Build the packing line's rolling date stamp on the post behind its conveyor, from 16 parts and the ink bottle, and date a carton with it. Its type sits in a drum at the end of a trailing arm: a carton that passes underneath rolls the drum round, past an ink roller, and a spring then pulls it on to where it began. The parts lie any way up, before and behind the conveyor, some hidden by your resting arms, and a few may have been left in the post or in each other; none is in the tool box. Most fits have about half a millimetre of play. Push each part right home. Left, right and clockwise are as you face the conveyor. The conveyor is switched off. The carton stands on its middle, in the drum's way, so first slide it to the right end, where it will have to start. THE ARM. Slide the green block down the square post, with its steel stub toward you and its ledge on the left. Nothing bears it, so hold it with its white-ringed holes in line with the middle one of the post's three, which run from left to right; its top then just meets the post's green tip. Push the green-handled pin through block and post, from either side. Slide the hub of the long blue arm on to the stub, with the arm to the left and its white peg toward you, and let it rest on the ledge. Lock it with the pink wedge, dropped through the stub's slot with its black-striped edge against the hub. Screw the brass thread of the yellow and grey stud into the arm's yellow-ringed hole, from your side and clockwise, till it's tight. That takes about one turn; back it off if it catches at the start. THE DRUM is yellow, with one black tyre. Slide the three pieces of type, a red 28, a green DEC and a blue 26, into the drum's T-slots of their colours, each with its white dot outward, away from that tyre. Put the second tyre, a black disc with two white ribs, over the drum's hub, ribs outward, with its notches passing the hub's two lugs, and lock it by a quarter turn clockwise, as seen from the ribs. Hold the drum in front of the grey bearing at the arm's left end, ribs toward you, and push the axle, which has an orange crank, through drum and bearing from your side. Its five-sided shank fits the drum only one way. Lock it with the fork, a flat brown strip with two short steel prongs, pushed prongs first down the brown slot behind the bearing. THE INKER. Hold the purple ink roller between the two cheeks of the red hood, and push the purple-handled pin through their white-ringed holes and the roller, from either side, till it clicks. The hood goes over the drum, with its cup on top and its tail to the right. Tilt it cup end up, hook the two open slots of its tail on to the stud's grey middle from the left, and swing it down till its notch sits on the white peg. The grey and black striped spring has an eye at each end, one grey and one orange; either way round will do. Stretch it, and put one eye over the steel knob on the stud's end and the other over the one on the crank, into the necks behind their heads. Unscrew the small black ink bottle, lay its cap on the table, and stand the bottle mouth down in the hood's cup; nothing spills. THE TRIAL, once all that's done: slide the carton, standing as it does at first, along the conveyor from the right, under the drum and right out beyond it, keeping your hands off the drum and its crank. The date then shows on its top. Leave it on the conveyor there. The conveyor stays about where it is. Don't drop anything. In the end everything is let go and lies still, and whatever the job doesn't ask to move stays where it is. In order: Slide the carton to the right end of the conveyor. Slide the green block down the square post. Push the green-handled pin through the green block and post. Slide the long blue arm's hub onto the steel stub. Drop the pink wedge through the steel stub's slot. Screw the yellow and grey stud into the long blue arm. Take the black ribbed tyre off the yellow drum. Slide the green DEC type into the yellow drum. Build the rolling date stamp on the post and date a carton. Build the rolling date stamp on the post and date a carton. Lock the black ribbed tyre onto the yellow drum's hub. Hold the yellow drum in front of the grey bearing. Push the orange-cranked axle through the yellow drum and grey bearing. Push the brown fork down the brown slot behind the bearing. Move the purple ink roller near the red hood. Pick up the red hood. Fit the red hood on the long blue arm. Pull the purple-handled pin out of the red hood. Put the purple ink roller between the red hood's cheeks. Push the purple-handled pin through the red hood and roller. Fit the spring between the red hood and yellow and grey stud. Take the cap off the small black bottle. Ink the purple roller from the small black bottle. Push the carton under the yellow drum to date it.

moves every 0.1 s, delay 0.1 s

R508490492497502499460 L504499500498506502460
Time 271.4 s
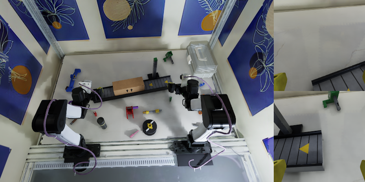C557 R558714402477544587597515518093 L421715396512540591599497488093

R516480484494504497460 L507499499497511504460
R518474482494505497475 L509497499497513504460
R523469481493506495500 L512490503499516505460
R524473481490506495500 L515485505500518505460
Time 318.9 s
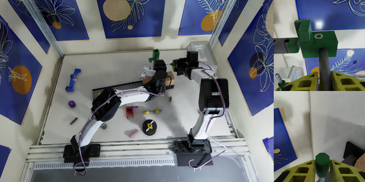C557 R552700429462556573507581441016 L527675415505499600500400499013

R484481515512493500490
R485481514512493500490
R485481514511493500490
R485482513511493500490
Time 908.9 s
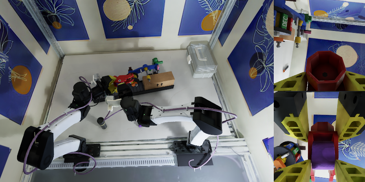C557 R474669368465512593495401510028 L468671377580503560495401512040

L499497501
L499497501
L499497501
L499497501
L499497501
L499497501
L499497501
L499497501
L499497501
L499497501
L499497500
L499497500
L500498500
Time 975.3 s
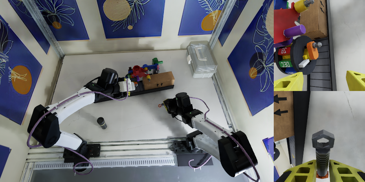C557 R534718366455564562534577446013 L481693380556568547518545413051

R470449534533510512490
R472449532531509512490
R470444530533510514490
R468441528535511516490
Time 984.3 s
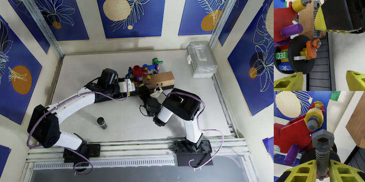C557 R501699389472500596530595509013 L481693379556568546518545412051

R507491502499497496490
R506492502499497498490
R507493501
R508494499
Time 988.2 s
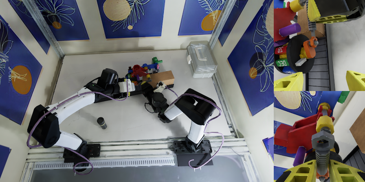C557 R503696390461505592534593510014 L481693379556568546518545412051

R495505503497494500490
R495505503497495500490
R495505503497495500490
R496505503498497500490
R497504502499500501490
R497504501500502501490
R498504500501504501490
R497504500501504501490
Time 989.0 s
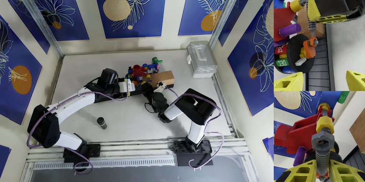C557 R504696390461505592535593510014 L481693379556568546518545412051

R499504502501503501490
R498503502
R497504502
R496504502
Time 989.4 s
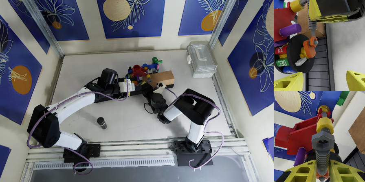C557 R504695390464504593534593509013 L481693379556568546518545412051

R495504502
R496504502
R496503501
R497501501
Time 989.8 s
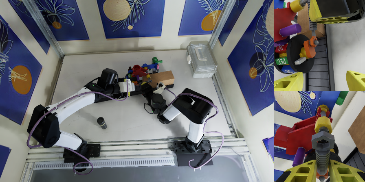C557 R504696390464503593534594510013 L481693379556568546518545412051

R497500501
R497500501
R497500501
R498500501
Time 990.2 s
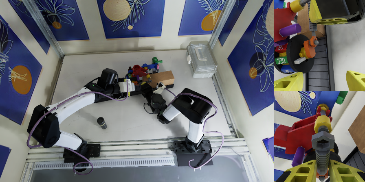C557 R503696390464503593534594510013 L481693379556568546518545412051

hold
hold
hold
R501501502499499500490
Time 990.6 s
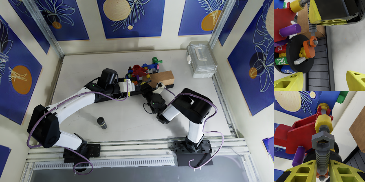C557 R503696390464503593534594510013 L481693379556568546518545412051

R501502503498497500490
R501502504498495500490
R501502505498494500490
R502501504498496501490
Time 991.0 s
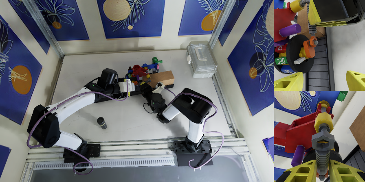C557 R502697391461504592534594510013 L481693379556568546518545412051

R502501503498497501490
R503501502
R503500502
R503501502
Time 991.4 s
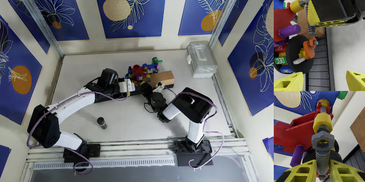C557 R502697391459504591534594511013 L481693379556568546518545412051

R503501502
R503500501
R503501501
R503501501
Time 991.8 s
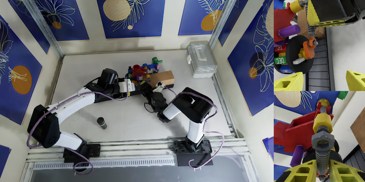C557 R502697391459504591533594511013 L481693379556568546518545412051

R503500502
R504499503
R503499504497498500490
R503499504497497500490
R503500504497497500490
R503500503
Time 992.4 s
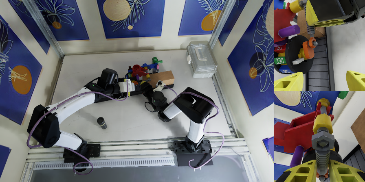C557 R502697392457505590534594511013 L481693379556568546518545412051

R503500502
R503500502
R503500502
R503500502
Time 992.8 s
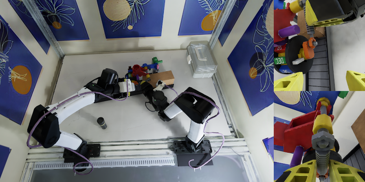C557 R502697392455506589533594510013 L481693379556568546518545412051

R503500501
R503500501
R503500501
R503500501
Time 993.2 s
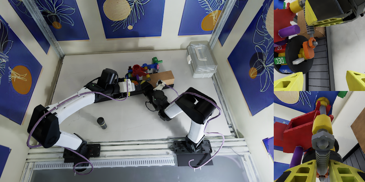C557 R502697392455507589533594510013 L481693379556568546518545412051

R502500501500500500490
R502500501499499500490
R501500501498497500490
R500500501498496500490
R497500500499496499490
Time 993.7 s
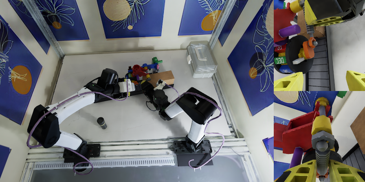C557 R502697392453508588533594509013 L481693379556568546518545412051

R494500499499496499490
R495500498500497499490
R495500498500497499490
R494499499501497499490
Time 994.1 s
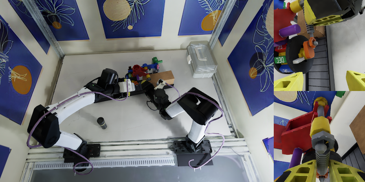C557 R503697393452509587533594508013 L481693379556568546518545412051

R494499498500497499490
R495499499500497499490
R495499499500497499490
R494499499501497499490
R495499499
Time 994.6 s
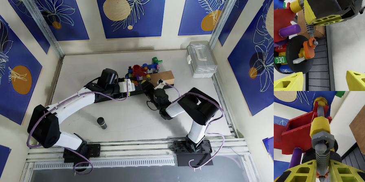C557 R503697393452510587533594507013 L481693379556568546518545412051

R495499499501497499514 L488502490497502506521
R495499499501497499512 L477503479494504511521
R495500499501497499510 L477503479493504511512
R495500486501496499500 L472504473492505515500
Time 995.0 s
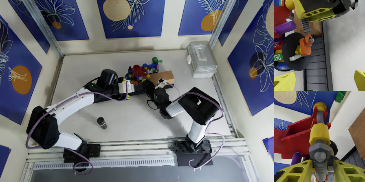C557 R504696394453510588533594507025 L479693376554571544515543411072

R498500476501496499500 L469505469491507517500
R502500476500496499500 L470505473492506516500
R506499467500496499500 L466505470491506518500
R510499463500497499500 L463506468490506520500
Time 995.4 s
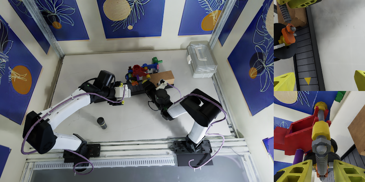C557 R505695391453509588532594508025 L474694368549580535504538408072

R509503465500497498500 L466506473491505518500
R505506476 L463506469491506519500
R502508487 L461505466490507521500
R500510490499499497500 L464504469491506519500
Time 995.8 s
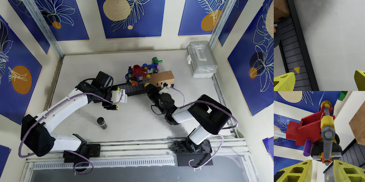C557 R508693384451507587531595509025 L467696360540588526494531405072

R500510490499499497500 L462503467491507520500
R499510490499499497500 L458503464490508521500
R499509490499498497500 L462502467491507519500
R499507492 L461501467490507519500
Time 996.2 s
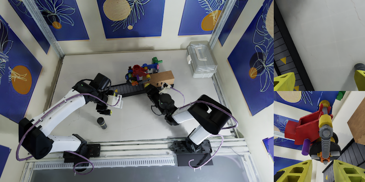C557 R508694383451509587532594509025 L459696352529594518484523404072

R500502496 L462501467490507519500
R500499498 L463501468490507519500
R499498499 L469500473492506516500
R500497499 L471500475493505515500
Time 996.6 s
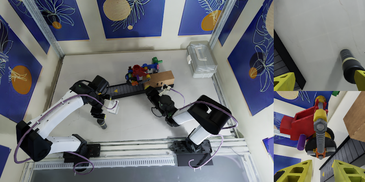C557 R508696382451511586534594508025 L452697346519598511477515404072

R500497499 L474499477493505514500
R499497499 L474499478493505514500
R499497500 L475500480493504513500
R499497500 L477499481494504512500
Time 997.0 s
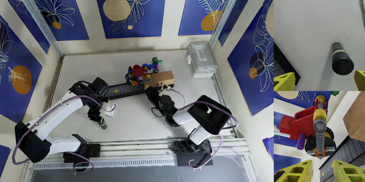C557 R508696382450511586534594508025 L449697342512599507473510404072

R500497501 L478499481494504511500
R500497500 L478499481494504511500
R500497501 L477500481493504512500
L478501482493503511500
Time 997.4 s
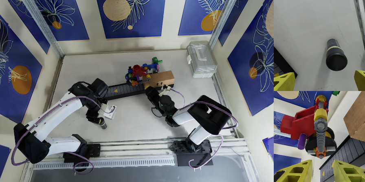C557 R508696382450510586534594509025 L447697340509599506471508405072

L480501484494503510500
L482501486495503509500
L483501487495502509500
L483501487494502509500
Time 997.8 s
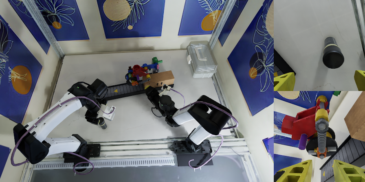C557 R508696382450510586534594509025 L446697339508600505470507405072

L483501487494502509500
L485501488494502508500
L489501490495501506500
L492501493496501504500
